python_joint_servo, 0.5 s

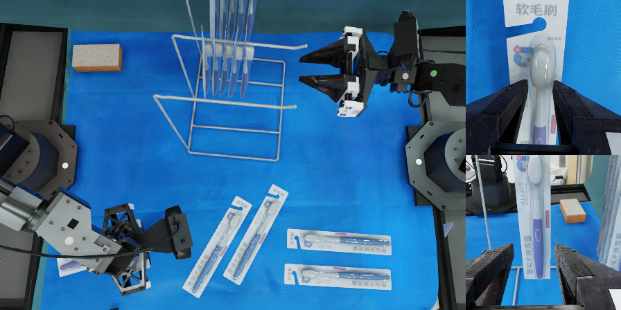R joints -35 -13 61 -38 -55 25, 128 -108 215, 8 100 -2, 100 -8 -2, 33. L joints -34 3 31 -1 58 -49, -177 210 57, 1 2 -100, -96 -27 -2, 19. Camera -162 28 768, 24 -1 -97, 0 -100 1
right.servo_j([-0.615, -0.226, 1.068, -0.672, -0.954, 0.441])
right.gripper.move(0.033)
left.servo_j([-0.588, 0.044, 0.544, -0.011, 1.012, -0.855])
left.gripper.move(0.019)

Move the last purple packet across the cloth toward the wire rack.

left.servo_j([-0.367, 0.267, 0.256, -0.005, 1.052, -1.317])
left.gripper.move(0.005)
